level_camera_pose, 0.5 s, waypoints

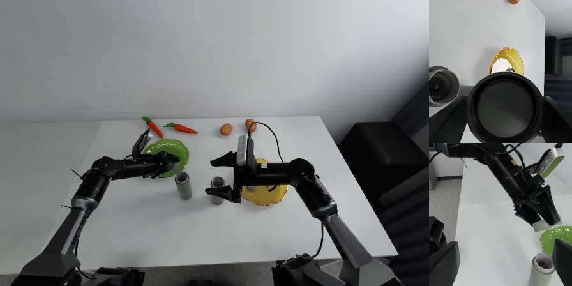R -4 469 269, -95 29 12, 12 -1 99, 81. L -149 571 379, 69 55 47, 60 -80 5, 60. Camera 854, 0 77 64, 100 0 0
R499617317405529512512499599081 L463643345569555547560420505060

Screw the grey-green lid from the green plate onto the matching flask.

R502611310401500515515483597082 L478620322592519533521402499019
